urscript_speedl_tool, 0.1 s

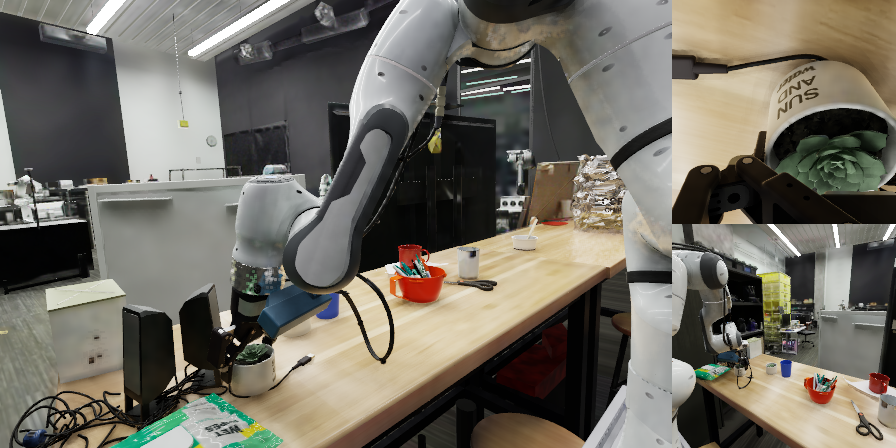R -175 322 560, -21 97 14, -57 -1 -82, 88. Camera 351, -1 13 99, 100 5 0

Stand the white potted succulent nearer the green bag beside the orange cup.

speedl(in_tool([0.005, 0.001, -0.003, 0.00, 0.00, 0.00]), a=5)
rq_move(1)
